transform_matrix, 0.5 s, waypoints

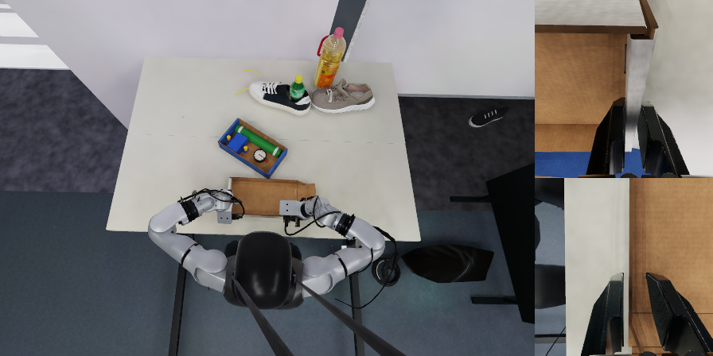R 207 -79 33, -3 49 -87, 100 4 -2, 18. L 268 148 22, 33 1 -94, -1 100 0, 9. Camera 14 4 1000, 33 0 -95, 6 -100 2
right matrix: -0.022 0.999 -0.033 0.207 0.873 0.035 0.487 -0.079 0.488 -0.018 -0.873 0.033; gripper: 0.018
left matrix: -0.943 -0.015 0.334 0.268 -0.013 1.000 0.006 0.148 -0.334 0.002 -0.943 0.022; gripper: 0.009

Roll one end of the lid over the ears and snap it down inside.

right matrix: -0.111 0.994 -0.012 0.210 0.873 0.103 0.476 -0.089 0.474 0.042 -0.879 0.075; gripper: 0.025
left matrix: -0.941 -0.018 0.339 0.268 -0.026 1.000 -0.017 0.146 -0.338 -0.025 -0.941 0.022; gripper: 0.000
